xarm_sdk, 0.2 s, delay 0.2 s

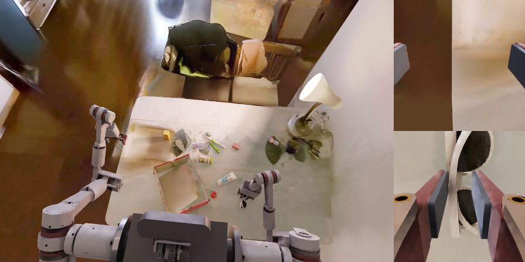R 272 -289 30, -3 0 -100, -27 -96 1, 21. L 468 412 144, -1 1 -100, 2 -100 -1, 78. Camera 13 -46 1262, 45 3 -89, 9 -100 1
right.set_servo_cartesian([272.3, -288.7, 29.8, 179.5, 1.9, -15.4])
right.set_gripper_position(223)
left.set_servo_cartesian([467.7, 412.4, 144.3, -179.3, 0.6, 1.3])
left.set_gripper_position(850)

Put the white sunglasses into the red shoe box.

right.set_servo_cartesian([272.0, -288.8, 36.1, 179.5, 1.8, -15.4])
right.set_gripper_position(96)
left.set_servo_cartesian([467.7, 412.4, 144.3, -179.3, 0.5, 1.3])
